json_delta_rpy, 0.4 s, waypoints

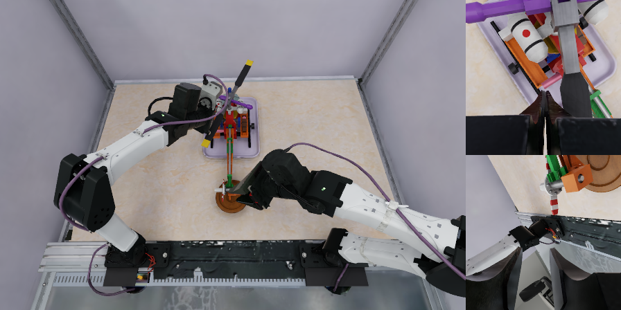R 134 -13 201, 34 67 -66, -41 -53 -74, 34. L 404 72 165, 66 -43 -61, -55 -83 -1, 0. Camera -114 -18 855, 49 2 -87, 0 -100 -2

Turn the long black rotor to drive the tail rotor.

{"right": {"position": {"x": 0.1, "y": 0.2, "z": 0.3}}, "left": {"position": {"x": 2.1, "y": 0.6, "z": 17.1}, "rotation": {"roll": -2.1, "pitch": -2.1, "yaw": 1.3}}}
